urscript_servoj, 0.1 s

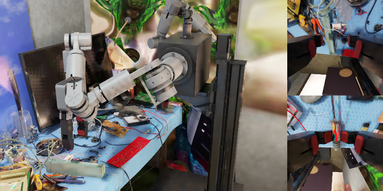R joints 47 107 83 117 -138 -27 148, 226 -348 21, -2 0 -100, 0 -100 0, 5. L joints -148 -62 127 -112 -72 133 -67, 378 430 151, -2 1 -100, 1 -100 -1, 106. Camera -420 1593 866, 35 -87 -34, -93 -37 0
servoj([0.8117, 1.8670, 1.4535, 2.0342, -2.4130, -0.4694, 2.5758]) # right
rq_move(242) # right
servoj([-2.5788, -1.0782, 2.2148, -1.9465, -1.2590, 2.3132, -1.1649]) # left
rq_move(0) # left

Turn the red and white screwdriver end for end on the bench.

servoj([0.8075, 1.8709, 1.4492, 2.0237, -2.4190, -0.4826, 2.5843]) # right
rq_move(153) # right
